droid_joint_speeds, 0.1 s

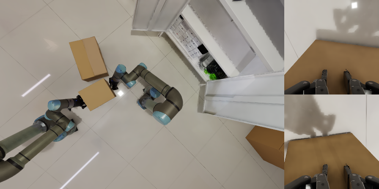R joints 112 -99 132 -117 -58 -73, 208 -96 148, -29 46 -84, -96 -12 26, 30. L joints 23 -108 149 -157 -111 7, 173 154 146, -17 -51 -84, 96 13 -26, 31. Camera 117 -159 1308, -8 -17 -98, -38 -91 18

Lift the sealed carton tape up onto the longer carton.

[0.00, -0.02, -0.01, 0.04, 0.00, 0.00, 0.66, -0.01, -0.04, -0.02, 0.05, 0.00, -0.01, 0.65]
